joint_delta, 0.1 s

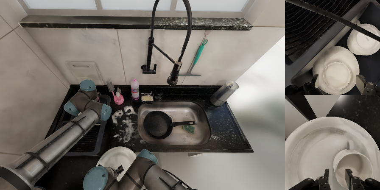R joints 142 -90 124 -124 -89 17, 154 111 104, -2 0 -100, -57 82 1, 35. L joints 72 -75 105 -114 -83 -334, 546 300 111, -5 15 -99, 71 70 7, 75. Camera 190 -42 866, 57 -1 -82, 0 -100 1

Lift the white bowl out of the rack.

L500502501498500500501
